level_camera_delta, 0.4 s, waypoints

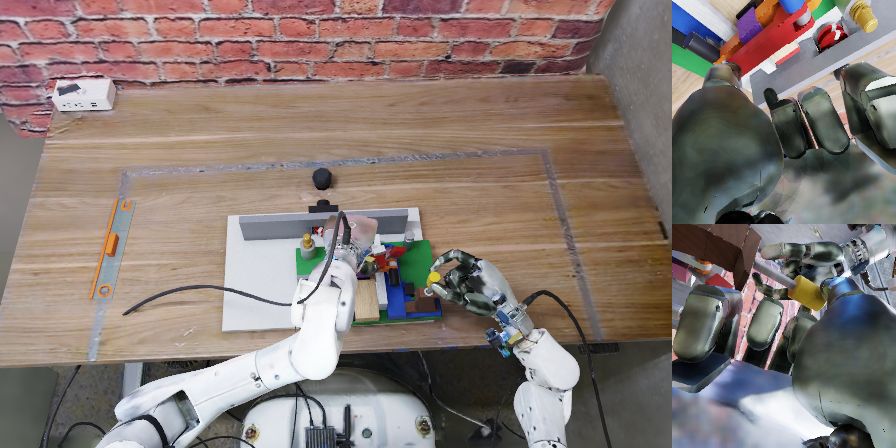R 178 924 400, -87 -49 -5, 5 1 -100, 17, tips 43 -147 237, 44 -173 237, 32 -140 150, 53 -143 142, 67 -149 120. L 68 966 470, 29 95 12, -13 -9 99, 34, tips -8 144 239, -7 189 237, 4 149 142, 22 154 132, 41 162 118. Camera 1123, 0 88 48, 100 0 0

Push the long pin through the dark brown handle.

R500512500499501502483 L500500500501500500502t500500500i500499500r500500500l500500500
